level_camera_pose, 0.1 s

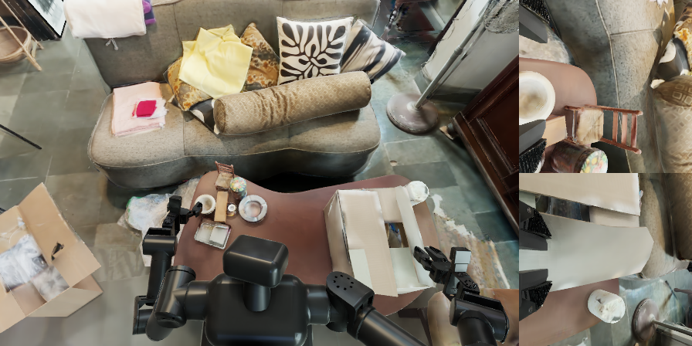R 634 1103 227, 2 69 72, 100 -1 -2, 22. L -343 1276 503, 13 59 79, 98 3 -19, 82. Camera 1491, 0 89 45, 100 0 0
R658776307502569572600499498022 L414819376513559579598503481082

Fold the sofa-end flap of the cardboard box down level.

R652779311500571570600499501035
